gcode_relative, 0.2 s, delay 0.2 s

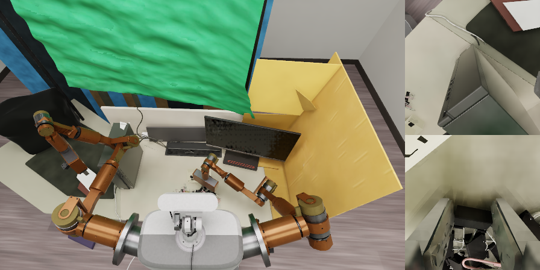R 335 -45 13, 0 -1 -100, -55 -84 1, 20. L 282 534 429, -3 3 -100, 70 72 0, 84. Camera -144 -50 1318, 56 2 -83, 0 -100 -2

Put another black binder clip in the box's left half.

T1 G91 G1 X0.1 Y-0.4 Z3.6 A-0.1 B0.0 C0.1 S12.1
T2 G91 G1 X0.0 Y0.0 Z0.0 A0.0 B0.0 C0.0 S83.2
